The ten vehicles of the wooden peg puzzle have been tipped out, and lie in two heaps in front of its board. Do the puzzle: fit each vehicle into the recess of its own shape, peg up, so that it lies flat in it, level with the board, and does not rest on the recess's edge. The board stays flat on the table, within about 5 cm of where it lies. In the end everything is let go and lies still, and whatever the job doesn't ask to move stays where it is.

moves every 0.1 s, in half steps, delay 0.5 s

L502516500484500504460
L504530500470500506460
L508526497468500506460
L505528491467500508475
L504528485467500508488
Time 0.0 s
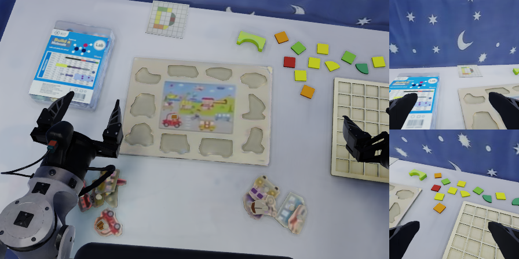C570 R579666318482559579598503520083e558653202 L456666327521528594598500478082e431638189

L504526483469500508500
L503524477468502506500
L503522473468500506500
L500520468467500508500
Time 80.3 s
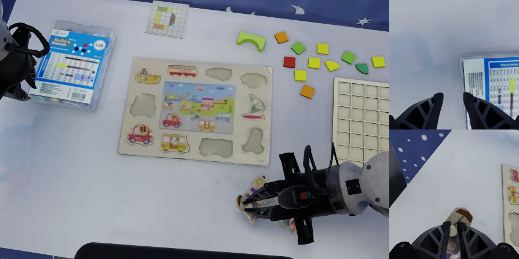C570 R525677281425566496487491599010e620595233 L422675334500600500525500597024e416548286

R525494537493524509491e500494496
R517498522497516504491e500496496
R509500509498506502491e500496498
R504502501
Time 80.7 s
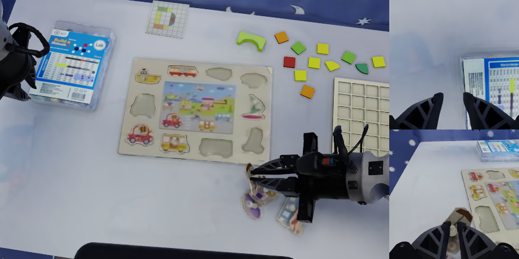C570 R528672293417554515520504598010e620593231 L422675334500600500525500597024e416548286

R504502501
hold
hold
R501502506500502500491e500500502
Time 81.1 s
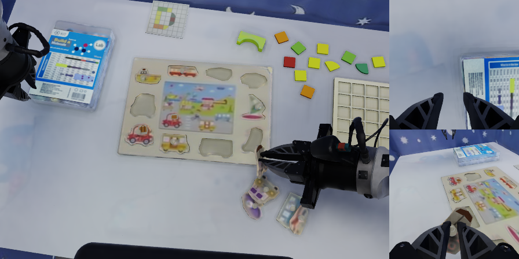C570 R532670299417550525533510594010e620592230 L422675334500600500525500597024e416548286

R496498517498508502491e499502508
R488494532497512504491e500504518
R483494544495516505491e498508529
R479496557492522503491e497508539
R478498565488526503491e496508545
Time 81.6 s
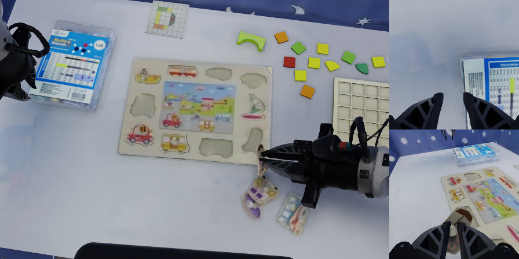C570 R532670300417549525534510594010e620592230 L422675334500600500525500597024e416548286

R476500565486526504491e493508553
R478508567482528500491e489506558
R480514563479528497491e486502564
R481520555477528493491e482498567
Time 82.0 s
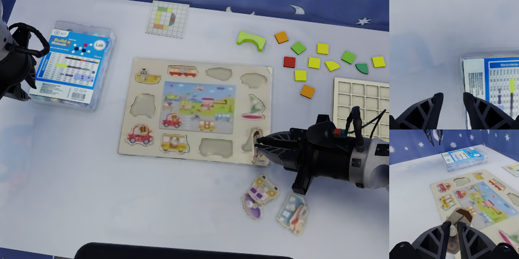C570 R530669307418548532544514589010e620593235 L422675334500600500525500597024e416548286

R483528544474526487491e478494569
R486534532472522483491e473490572
R490538519471520479491e468486570
R497538508470518473491e466482569
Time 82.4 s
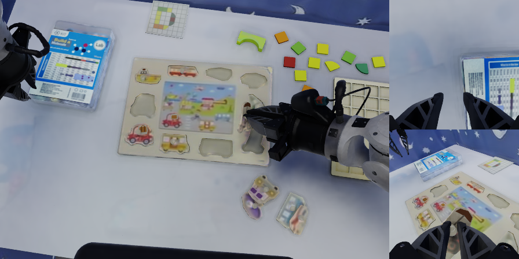C570 R525670321426551543561525575010e618594245 L422675334500600500525500597024e416548286

R501536494470514471491e462478565
R506532485472510469491e461474561
R513528478474508467491e459472556
R519520475476504467491e458470550
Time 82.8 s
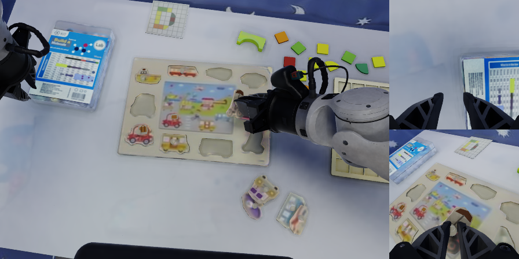C570 R522677329440567544577532555010e613593260 L422675334500600500525500597024e416548286

R525512471478502466491e459470543
R527506472482500468491e462472537
R525500475484498470491e464474533
R524498479487498473491e467476526
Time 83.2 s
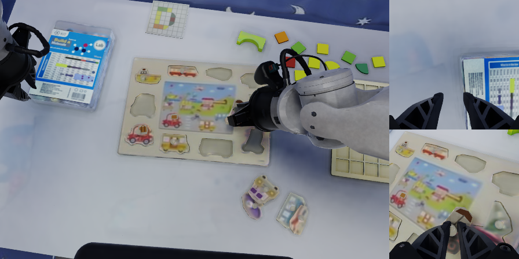C570 R523685327461586532588525540010e605588272 L422675334500600500525500597024e416548286

R520496483489498479491e474480519
R517496488492498485491e481486512
R509496495497498490491e489490507
R504498498e496496502
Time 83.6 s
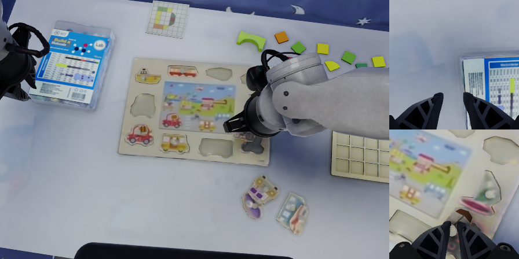C570 R528688321484597518593509535010e598583281 L422675334500600500525500597024e416548286

hold
hold
hold
hold
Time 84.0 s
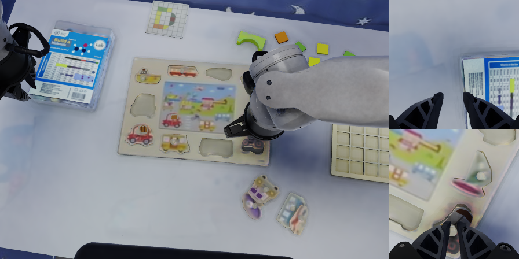C570 R532687317497599511593499536010e593580285 L422675334500600500525500597024e416548286

R502512500
R502524500
R502532500
R502532498
R502526500
R502516500
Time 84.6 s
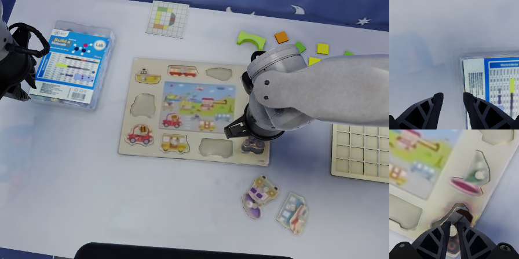C570 R532687317498599511593498537010e592580286 L422675334500600500525500597024e416548286

R500506502
R500504500
hold
hold
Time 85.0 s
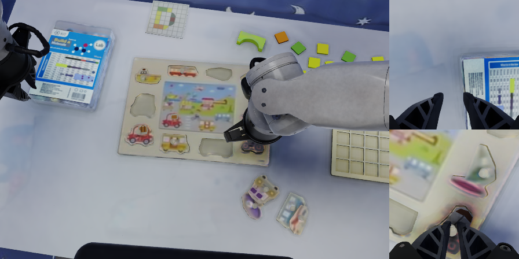C570 R532692317498599511593498537010e591582286 L422675334500600500525500597024e416548286

R500502502
hold
R500504502
R500504500
R502506500
R500506500
R500506500
R500504500498502500515
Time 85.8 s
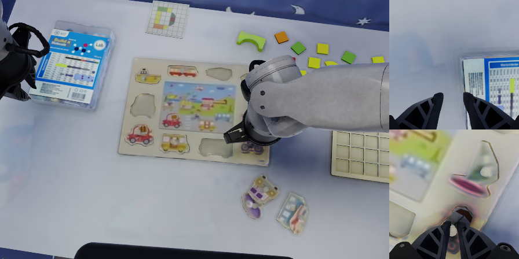C570 R532694317498599511593498537010e591583287 L422675334500600500525500597024e416548286

R500502500498502500515
R500502500500500500512
hold
hold
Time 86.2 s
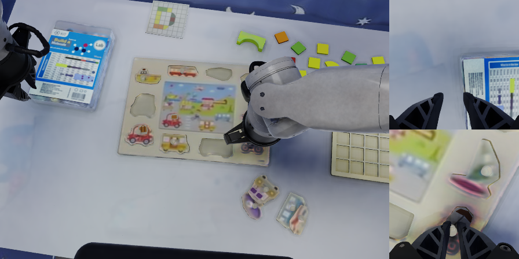C570 R532695317498599511593498537010e591584287 L422675334500600500525500597024e416548286

hold
hold
R500490500
R500480500
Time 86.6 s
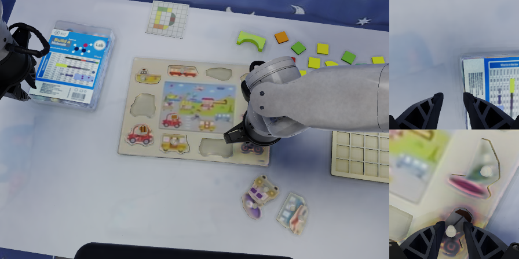C570 R533695317498599510593498536024e590584287 L422675334500600500525500597024e416548286

R500472502
R499468504
R500466504
R500468504
R500468504
R499468504
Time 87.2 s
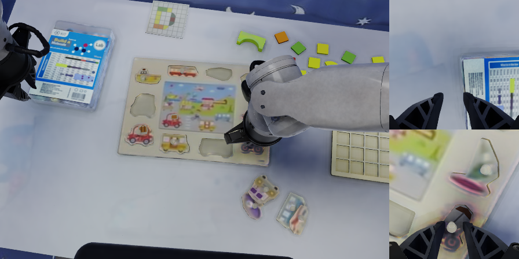C570 R532693316498600510593498536024e591583287 L422675334500600500525500597024e416548286

R499466504
R499468504
R500480504
R500492504
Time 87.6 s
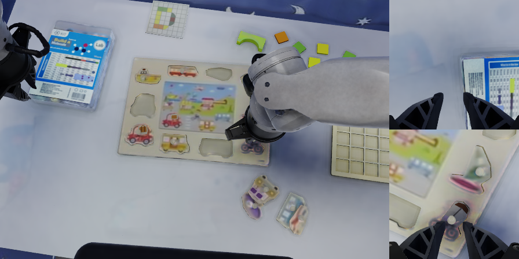C570 R533687316498600510593498536024e592580285 L422675334500600500525500597024e416548286

hold
hold
hold
hold
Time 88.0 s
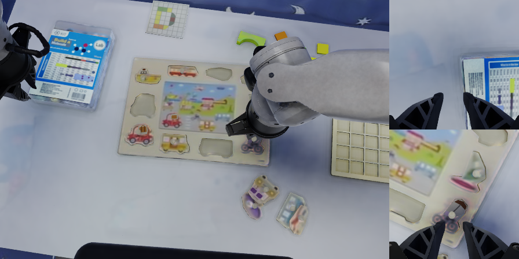C570 R532682316498600510593498536024e593577284 L422675334500600500525500597024e416548286

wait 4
R500504496e496496502
R498510482500494498500e489486505
R499522460498486498500e479472509
R507528441498480498500e473456509
R525530426498478496500e467444506
R540528414496476497500e462438503
R557522408491478495500e458432499
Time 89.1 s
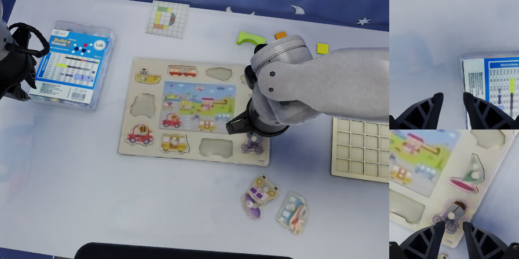C570 R532682316498599510593498537024e593575284 L422675334500600500525500597024e416548286

R571512405489482495500e457432493
R575500408490486497500e458432487
R574492412488490498500e462438483
R566486427490494497500e466448482
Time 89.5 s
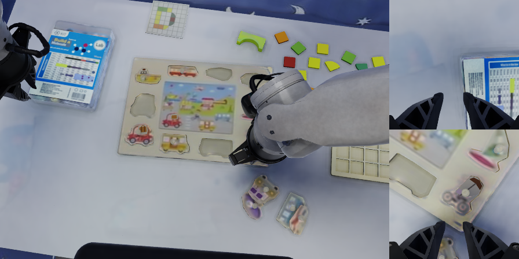C570 R534687304497600509587499549024e587566285 L422675334500600500525500597024e416548286

R549484443492496499500e474460485
R532488466e483474490
R514494486e493490495
R503498496
